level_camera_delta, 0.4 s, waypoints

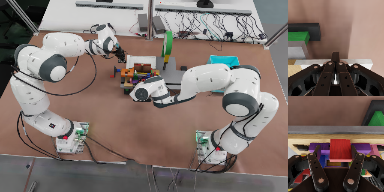R -1 945 520, 2 79 62, -100 0 3, 64. L -151 970 741, 32 95 0, 4 -1 100, 0. Camera 1113, 1 91 41, 100 -1 0

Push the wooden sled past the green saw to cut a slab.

R532499497500500500499 L532500499499499500499
